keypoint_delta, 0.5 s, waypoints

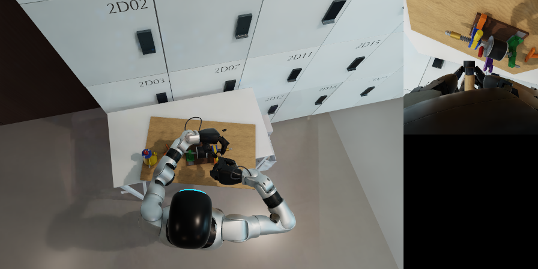R 93 974 256, -12 69 72, -91 21 -36, 33, tips -27 65 136, -28 105 128, -55 42 57. L 88 1010 302, 41 50 -76, 91 -23 34, 21, tips 25 67 128, 30 97 126, 56 43 50. Camera 1181, 1 93 36, 100 -1 0

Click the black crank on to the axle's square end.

R496527522497495502505494506t500500500i500500500 L500500500481505493519495507i500500500
